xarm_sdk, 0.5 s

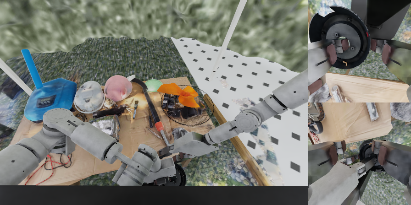R 299 -70 765, 1 52 -85, -5 -85 -52, 101. L 210 -54 653, -1 -17 -98, -19 97 -17, 62. Base. Head 0 50. Camera 62 -2 1522, 64 0 -76, 0 -100 0
right.set_servo_cartesian([299.3, -69.8, 765.5, -148.7, 1.0, -2.6])
right.set_gripper_position(850)
left.set_servo_cartesian([209.9, -53.5, 653.4, -170.4, -2.6, -169.5])
left.set_gripper_position(519)
base.move(0.0, 0.0, 0.0)
head.move(0.1, 50.0)

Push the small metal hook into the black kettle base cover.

right.set_servo_cartesian([316.6, -92.1, 775.6, -148.6, 0.9, -3.2])
right.set_gripper_position(846)
left.set_servo_cartesian([209.8, -53.7, 653.5, -170.4, -2.7, -169.5])
left.set_gripper_position(509)
head.move(0.1, 50.1)
